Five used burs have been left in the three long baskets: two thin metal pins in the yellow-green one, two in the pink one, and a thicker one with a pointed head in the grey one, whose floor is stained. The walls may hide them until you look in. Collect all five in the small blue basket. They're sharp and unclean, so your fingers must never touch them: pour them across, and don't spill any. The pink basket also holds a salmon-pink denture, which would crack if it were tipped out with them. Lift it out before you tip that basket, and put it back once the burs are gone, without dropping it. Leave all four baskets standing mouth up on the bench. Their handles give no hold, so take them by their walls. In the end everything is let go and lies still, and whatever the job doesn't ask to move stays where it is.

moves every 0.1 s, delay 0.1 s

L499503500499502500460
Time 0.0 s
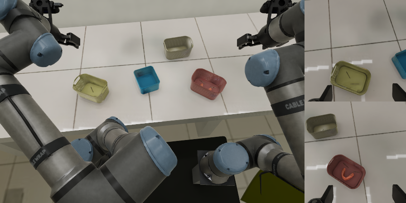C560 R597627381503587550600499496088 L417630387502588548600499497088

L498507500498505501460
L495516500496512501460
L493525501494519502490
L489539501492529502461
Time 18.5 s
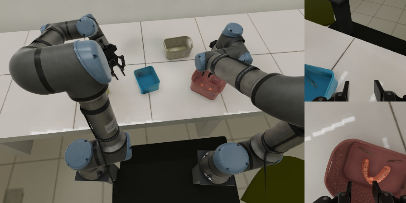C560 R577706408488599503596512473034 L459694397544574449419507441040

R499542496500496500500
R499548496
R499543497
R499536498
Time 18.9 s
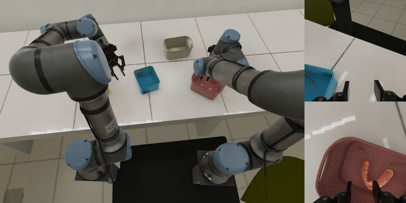C560 R577716407488599503596512476034 L459695397544574449419507441040

R499524498
R499515498
R499509498
R499505498
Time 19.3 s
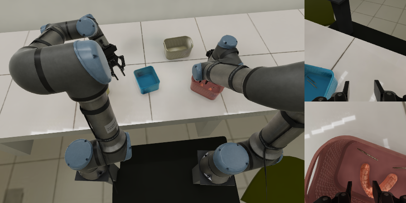C560 R577721407488599503596512477034 L459695397544574449419507441040

R499503498
R499502498
hold
hold
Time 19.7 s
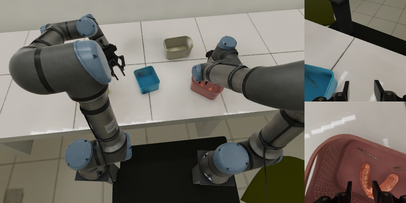C560 R577722407488599503596512477034 L459695397544574449419507441040

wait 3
R501503501
R501508501
R501516501
R501523500
R501526500
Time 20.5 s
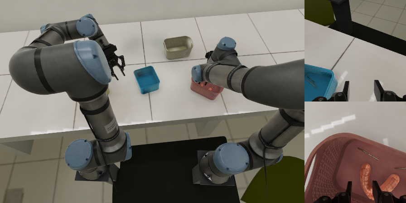C560 R577724407488599503597512477034 L459695397544574449419507441040

R501527500
R501525500
R501522500
R501516500
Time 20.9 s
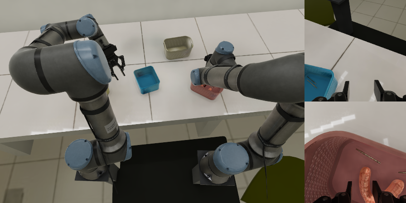C560 R577730407488599503597512477034 L459695397544574449419507441040

R501511500
R501507500500501500466
R501505500500501500466
R501503500500501500466
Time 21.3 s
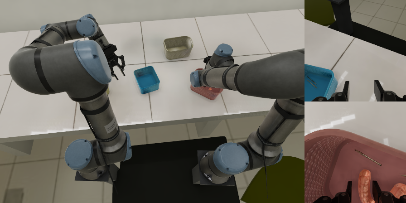C560 R577733407488599503597512477034 L459695397544574449419507441040

R501502500
R501501500500500500479
R501501500500500500483
R501501500500500500483
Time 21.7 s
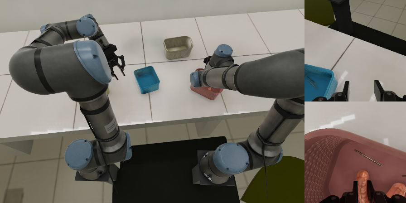C560 R577733407488599503596512476018 L459695397544574449419507441040

R501496500500500500483 L506500500
R501491500 L511501500500499500500
R501476500 L529502501500497501500
R500462500 L545503501501496501500
R500441502 L568505501501493501500
R500426502 L587506501501492500500
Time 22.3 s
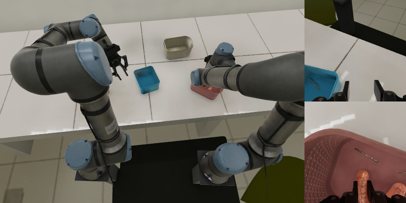C560 R577728407488599503596512476018 L466695397544574450421507439040

R509420501500502500490 L602507501501490500500
R518419499500504500490 L612507501500490500500
R543430497500510500490 L617507501500489500500
R564441494500515500490 L620508501500489500500
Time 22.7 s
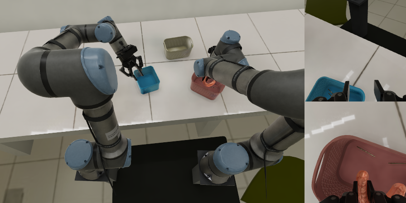C560 R580709407488599503596512474018 L491696397548575455426507433040

R584454493500519500490 L621509500500489500500
R596464492500522500490 L621509500500489500500
R603473491500524500490 L621509500500489499500
R607479490500525500490 L622508501499489499500
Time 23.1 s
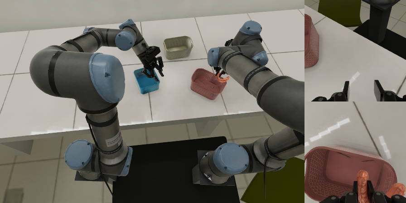C560 R597700405489599504591512461018 L516698397551575459432507427040

R607483490501525500490 L620508501499489499500
R606487490501524500490 L619508501499489499500
R594490491501521500490 L608507500499491499500
R584492492500519500490 L597507500499492499500
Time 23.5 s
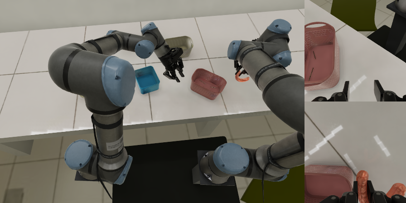C560 R622696402490599507582512443018 L544700397555575463439507421040

R564495494500514500490 L575505499500494499500
R548496495500511500490 L557504499500495499500
R531497497500507500490 L537503499500497499500
R518498498500504500490 L522502500
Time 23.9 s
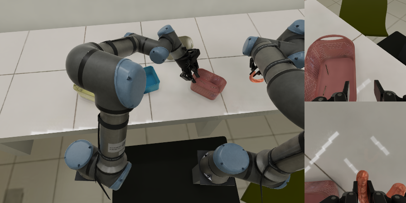C560 R640695400491599508573512432018 L565701397558575467444507418040

R510498499 L512502500
R505499500 L506501500
R503499501 L503501500
R502499501
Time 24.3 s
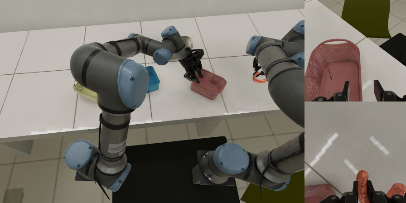C560 R642695400491599508572512431018 L568702397558574467444507417040

hold
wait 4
L501504500
L503508499
L509518496
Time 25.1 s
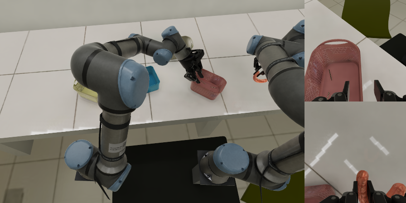C560 R643694400491599508572512431018 L568702397558574467444507417040

L515527493
L516534492
L516537492
L514537492
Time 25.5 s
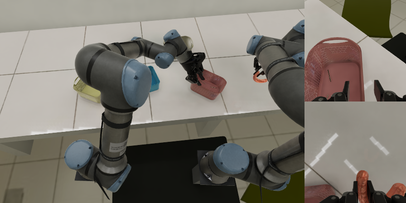C560 R643694400491599508572512431018 L571707396558574467444507417040

L511535493
L509530494
L507526495
L504519496
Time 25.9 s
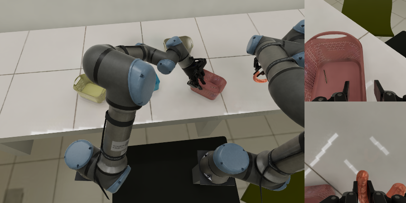C560 R642694400491599508572512431018 L574716394558574467444507417040

L502513497
L501509498499500500460
L500506499499500500460
L500504499499500500460
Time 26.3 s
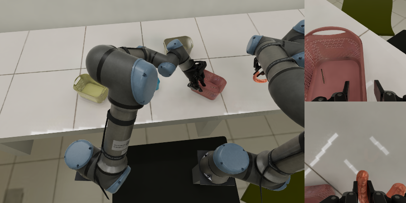C560 R642694400491599508572512431018 L575719394558574467444507417040

L500502499
L500501500500500500468
L500501500500500500484
hold
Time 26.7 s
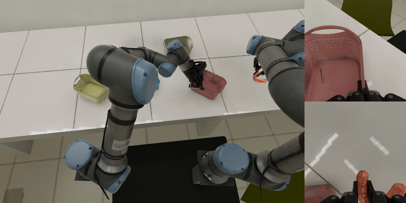C560 R642694400491599508572512431017 L575720393559574467444507417004

hold
L499495500
L498489500
L491474501500501502497
L485460503
L469444507500504506497
L455435510500506510497
